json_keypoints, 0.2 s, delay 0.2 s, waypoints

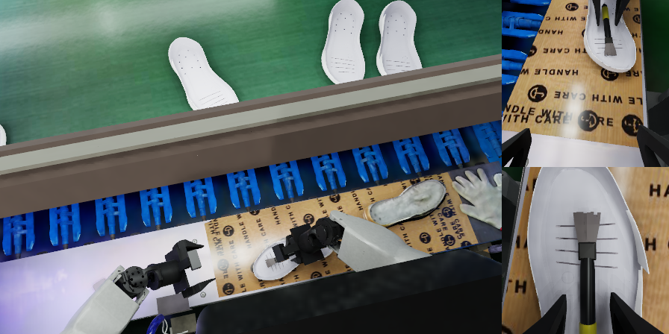R 298 -90 -346, -7 42 -90, 99 17 0, 35. L 308 150 -273, 12 -78 -62, -99 -15 -1, 89. Camera 165 56 793, 34 -7 -94, -20 -98 0
{"right": {"points": [306.1, -140.3, -237.1, 270.6, -94.3, -345.6, 324.8, -85.1, -345.5]}, "left": {"points": [293.4, 243.6, -198.9, 254.0, 142.1, -273.2, 361.9, 158.3, -272.5]}}

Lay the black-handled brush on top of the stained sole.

{"right": {"points": [306.2, -146.6, -209.0, 271.1, -100.5, -317.7, 326.2, -91.0, -317.1]}, "left": {"points": [294.2, 243.8, -198.6, 254.7, 142.1, -272.8, 363.0, 158.7, -272.3]}}
